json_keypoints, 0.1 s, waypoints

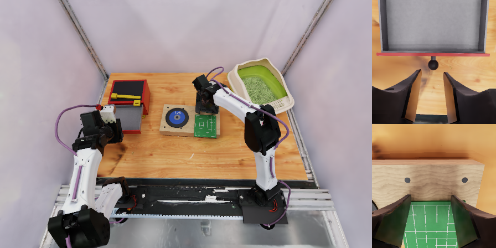R 414 -73 77, 44 -3 -90, -7 -100 0, 60. L 244 344 138, 68 2 -73, 4 -100 1, 35. Camera -115 11 854, 50 2 -86, 2 -100 -2
{"right": {"points": [360.8, -69.2, 184.6, 416.5, -33.2, 77.0, 411.2, -113.2, 77.2]}, "left": {"points": [162.0, 341.3, 226.2, 244.8, 316.3, 138.6, 242.6, 371.7, 138.1]}}

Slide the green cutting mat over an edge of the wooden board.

{"right": {"points": [367.2, -71.8, 187.9, 416.3, -36.9, 76.7, 411.2, -116.4, 78.0]}, "left": {"points": [162.2, 342.3, 226.4, 244.6, 317.0, 138.4, 242.5, 372.6, 138.1]}}
